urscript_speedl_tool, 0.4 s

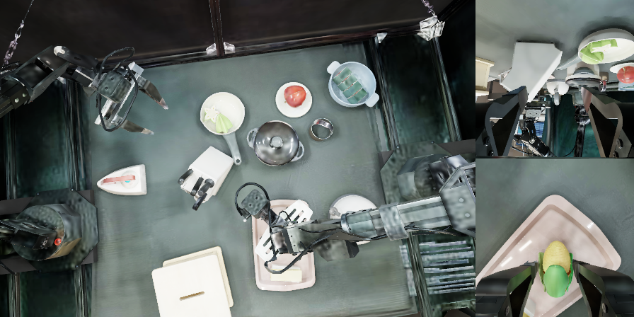R 100 781 -70, -1 100 0, 68 1 73, 44. L -191 682 189, 73 56 -39, 46 3 89, 62. Camera 820, -1 99 14, 100 1 0

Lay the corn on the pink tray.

speedl(in_tool([0.001, 0.007, -0.110, 0.00, 0.00, 0.00]), a=5) # right
rq_move(72) # right
speedl(in_tool([0.000, 0.000, 0.000, 0.00, 0.00, 0.00]), a=5) # left
rq_move(2) # left
